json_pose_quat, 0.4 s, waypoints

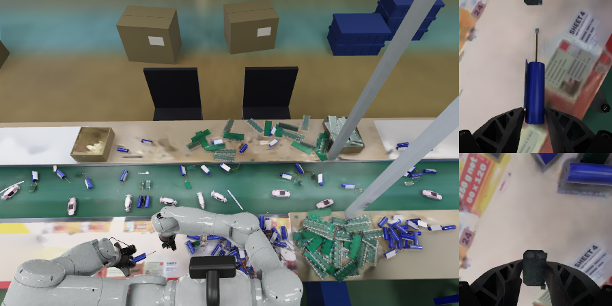R 265 239 60, -10 15 -98, -86 -52 0, 24. L 185 375 81, 11 -20 -97, -87 -49 0, 21. Camera -89 -37 1340, 55 -2 -83, -2 -100 1
{"right": {"position": [0.265, 0.239, 0.060], "rotation": [0.043, -0.867, 0.490, 0.080], "gripper": 0.024}, "left": {"position": [0.185, 0.375, 0.081], "rotation": [0.060, 0.857, -0.501, 0.099], "gripper": 0.021}}

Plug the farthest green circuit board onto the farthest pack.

{"right": {"position": [0.267, 0.242, 0.064], "rotation": [0.047, -0.851, 0.516, 0.082], "gripper": 0.020}, "left": {"position": [0.187, 0.368, 0.084], "rotation": [0.055, 0.860, -0.498, 0.100], "gripper": 0.000}}
